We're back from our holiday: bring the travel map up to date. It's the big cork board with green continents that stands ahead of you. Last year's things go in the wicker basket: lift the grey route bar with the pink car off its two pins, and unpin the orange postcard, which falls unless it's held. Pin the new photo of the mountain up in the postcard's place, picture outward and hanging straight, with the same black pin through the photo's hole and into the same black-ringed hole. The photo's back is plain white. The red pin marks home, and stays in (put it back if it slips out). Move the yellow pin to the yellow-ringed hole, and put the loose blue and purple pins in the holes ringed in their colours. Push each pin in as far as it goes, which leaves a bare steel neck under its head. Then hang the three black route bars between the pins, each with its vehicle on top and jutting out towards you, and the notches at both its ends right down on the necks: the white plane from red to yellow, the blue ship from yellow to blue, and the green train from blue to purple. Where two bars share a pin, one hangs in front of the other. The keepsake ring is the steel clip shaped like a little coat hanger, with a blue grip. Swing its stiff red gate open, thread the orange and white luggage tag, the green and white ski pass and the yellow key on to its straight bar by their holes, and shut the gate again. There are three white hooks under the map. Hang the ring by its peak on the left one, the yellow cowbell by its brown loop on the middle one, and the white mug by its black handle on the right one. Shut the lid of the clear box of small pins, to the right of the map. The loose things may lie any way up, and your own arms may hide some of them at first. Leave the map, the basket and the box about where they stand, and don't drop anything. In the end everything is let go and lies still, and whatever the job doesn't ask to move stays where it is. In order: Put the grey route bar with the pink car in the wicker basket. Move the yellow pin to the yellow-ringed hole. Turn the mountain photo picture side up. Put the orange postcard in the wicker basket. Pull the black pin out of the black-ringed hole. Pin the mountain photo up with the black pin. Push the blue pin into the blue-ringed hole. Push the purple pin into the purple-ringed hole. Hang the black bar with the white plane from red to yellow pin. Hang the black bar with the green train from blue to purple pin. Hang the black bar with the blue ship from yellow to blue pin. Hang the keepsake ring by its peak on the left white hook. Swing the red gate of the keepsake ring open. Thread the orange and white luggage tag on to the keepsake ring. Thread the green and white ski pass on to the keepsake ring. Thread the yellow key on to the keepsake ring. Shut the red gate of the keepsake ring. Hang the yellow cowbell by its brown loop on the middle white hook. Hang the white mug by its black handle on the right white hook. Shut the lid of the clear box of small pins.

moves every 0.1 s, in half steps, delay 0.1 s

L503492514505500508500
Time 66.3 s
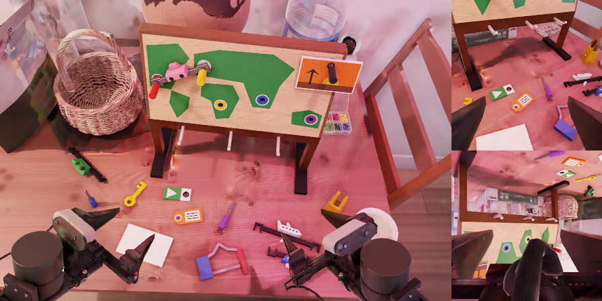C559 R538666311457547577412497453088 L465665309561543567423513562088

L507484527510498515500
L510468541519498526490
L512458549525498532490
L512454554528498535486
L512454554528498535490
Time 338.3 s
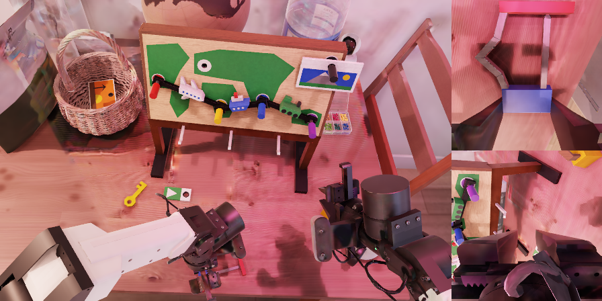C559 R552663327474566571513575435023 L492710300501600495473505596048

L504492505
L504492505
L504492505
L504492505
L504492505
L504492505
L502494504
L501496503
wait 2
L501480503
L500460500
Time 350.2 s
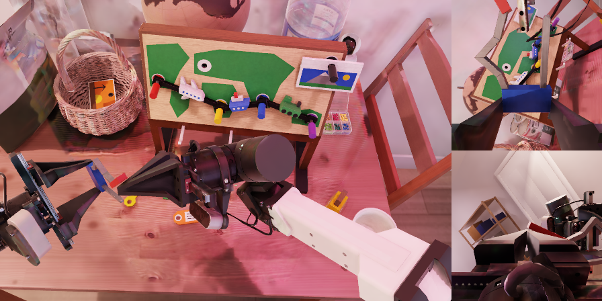C559 R467606302414472458450560562000 L453635320575516564477415548048

R499502506
R516508508
R535514512
R543516510498500499500
R543516503499500497500
R536526506491506492500
R532534510484512488500
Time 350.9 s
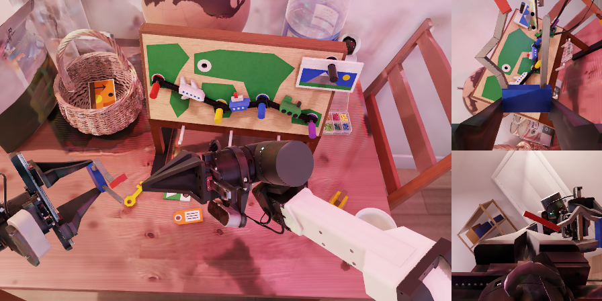C559 R474611305412472462453563562000 L453635320575516564477415548048

R524542515475520483514
R521546520474524482507
R517546522472526481505
R516546524472526481500
R513546522473526479506
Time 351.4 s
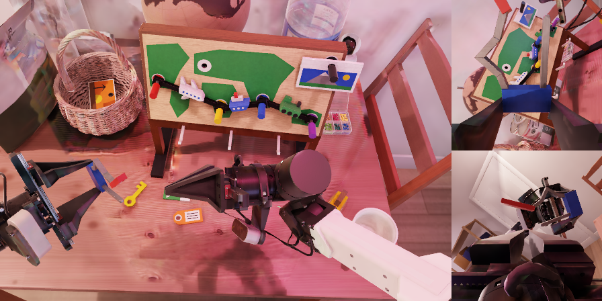C559 R480621310404480482473580553006 L453635320575516564477415548048

R511546521471526478506
R510546518470524480508
R510546515470524480505
R508544514470524480507
R507542516470524480505
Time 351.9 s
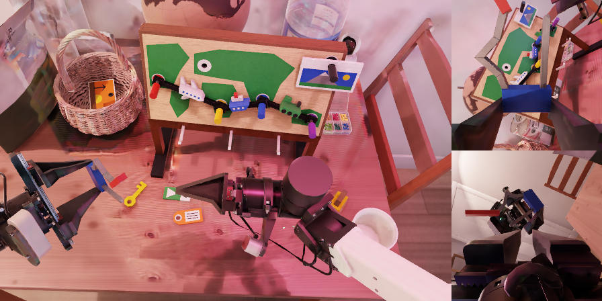C559 R483633316400495506498594535015 L453635320575516564477415548048

R507544516470524480506
R506544513470524480505
R506540513470524480507
R506538513469524481505
R504540512469524481506
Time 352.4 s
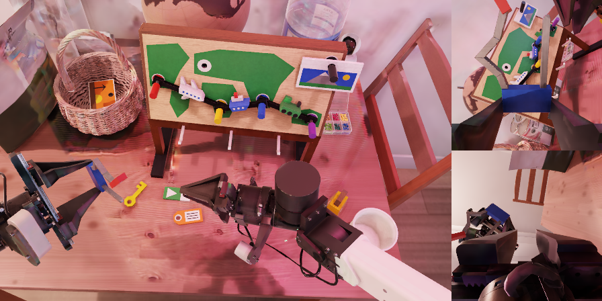C559 R485643320404514524518597514024 L453635320575516564477415548048

R504538509469524481500
R503538511469524481506
R503542511469524481505
R503544511468524483506
R503542511468524483500
